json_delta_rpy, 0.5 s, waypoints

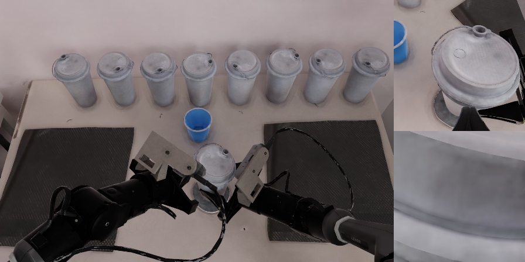R 318 -33 102, 53 77 -36, 82 -57 0, 69. L 278 25 212, 49 -54 -69, -65 -75 12, 0. Camera -2 -14 848, 52 2 -86, -1 -100 -3

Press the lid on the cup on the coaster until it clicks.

{"right": {"position": {"x": 0.0, "y": 2.2, "z": -19.2}, "rotation": {"roll": -0.4, "pitch": 1.0, "yaw": 0.0}, "grip": 0.69}, "left": {"position": {"x": 32.1, "y": -37.8, "z": -0.2}, "rotation": {"roll": -0.5, "pitch": 4.1, "yaw": -0.5}}}
